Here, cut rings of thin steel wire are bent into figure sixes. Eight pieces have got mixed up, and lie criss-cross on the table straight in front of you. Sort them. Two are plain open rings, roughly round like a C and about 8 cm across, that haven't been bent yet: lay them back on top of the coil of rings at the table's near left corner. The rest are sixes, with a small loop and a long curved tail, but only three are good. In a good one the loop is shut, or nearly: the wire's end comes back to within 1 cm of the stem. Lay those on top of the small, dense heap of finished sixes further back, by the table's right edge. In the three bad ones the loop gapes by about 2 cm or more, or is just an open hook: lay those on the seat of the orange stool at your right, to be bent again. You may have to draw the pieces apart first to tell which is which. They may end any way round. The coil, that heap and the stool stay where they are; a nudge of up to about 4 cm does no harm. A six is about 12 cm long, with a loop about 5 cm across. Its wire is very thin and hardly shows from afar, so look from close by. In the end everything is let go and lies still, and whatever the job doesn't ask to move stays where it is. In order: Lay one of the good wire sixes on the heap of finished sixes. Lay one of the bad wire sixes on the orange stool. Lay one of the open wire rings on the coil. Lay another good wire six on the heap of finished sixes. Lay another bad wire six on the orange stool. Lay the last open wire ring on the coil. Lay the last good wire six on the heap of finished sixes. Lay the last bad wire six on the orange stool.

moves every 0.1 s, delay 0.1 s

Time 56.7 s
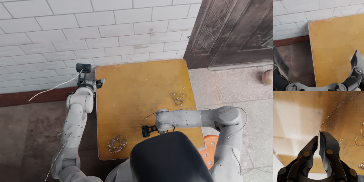C566 R531820320500600499486501599002e600722310 L437738373503558581600500497126e414746261

R499483502
R499494502
hold
hold
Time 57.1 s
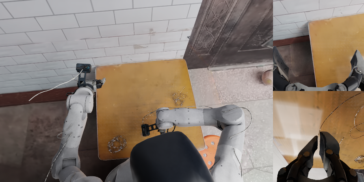C566 R531815320500600500486500599002e602719309 L437738373503558581600500497126e414746261

hold
R512499497
R525500494500498500499
R533501492500496500499
R534500490500496500499
R534500490500497499499
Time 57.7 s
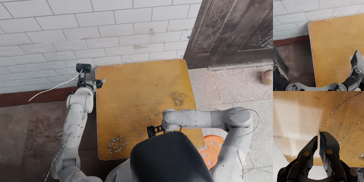C566 R541815318500600500483500599002e610718305 L437738373503558581600500497126e414746261

R534500490499497499499
R534500491499496500499
R535500492500497500499
R535500491500497500499
